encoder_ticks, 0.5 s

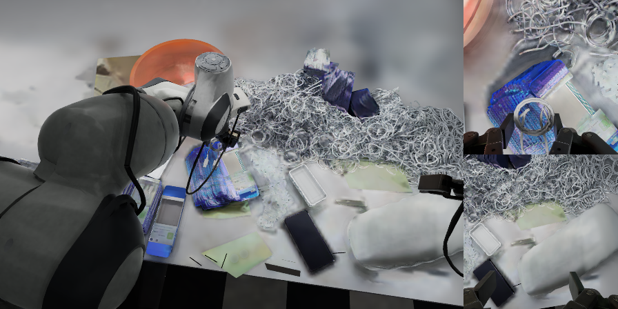R joints 15 -47 -20 -154 -21 126 18, 400 -361 345, 33 -6 -94, -17 -98 0, 88. L joints -25 25 8 -113 -4 136 -4, 590 130 98, 0 1 -100, -19 -98 -1, 52. Camera 152 30 898, 46 6 -89, 12 -99 0
2216,1510,1818,294,1804,3486,2257,88,1761,2333,2142,768,2008,3601,2001,52

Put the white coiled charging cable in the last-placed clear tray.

2216,1510,1818,294,1804,3486,2257,87,1830,2279,2153,692,1997,3624,2115,26
